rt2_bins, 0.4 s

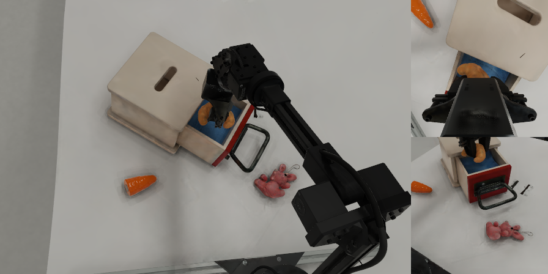R 324 84 129, 1 0 -100, 98 -19 1, 34. Camera -2 249 766, 38 -20 -90, -8 -98 18

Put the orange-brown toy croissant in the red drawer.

0 129 126 110 128 130 124 255
